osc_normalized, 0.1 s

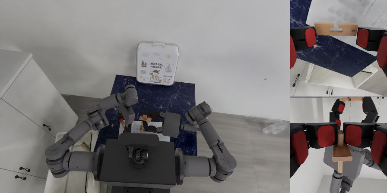R 382 9 151, 17 98 -7, -98 17 0, 1. L 351 161 65, -16 18 -97, -90 -44 7, 70. Camera -156 -29 1333, 54 2 -84, 4 -100 1

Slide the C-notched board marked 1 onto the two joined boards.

[0.000, 0.000, 0.000, 0.000, 0.000, 0.000, 1.00, 0.021, -0.022, 0.032, -0.125, 0.004, -0.021, -0.10]
